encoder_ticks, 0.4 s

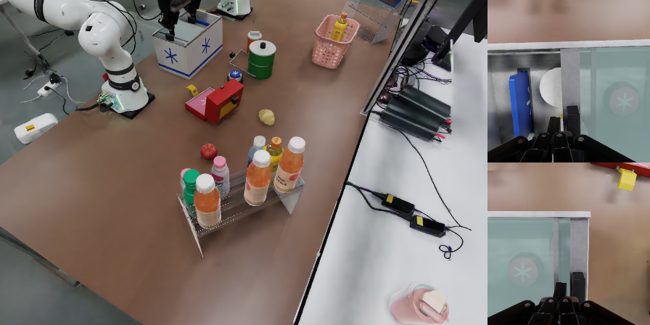R joints 22 -70 62 -160 56 99 40, 25 -209 208, 0 0 -100, 2 -100 0, 0. L joints -52 9 -38 -124 7 131 -93, 21 -26 204, -1 0 -100, 1 -100 0, 1. Camera 867 -1152 877, -24 54 -81, 88 47 5
2295,1250,2749,232,2691,3176,2498,0,1452,2149,1618,640,2123,3542,992,1

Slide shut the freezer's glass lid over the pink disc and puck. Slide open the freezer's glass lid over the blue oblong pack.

2292,1247,2750,229,2692,3174,2493,0,1444,2172,1621,675,2150,3521,977,0
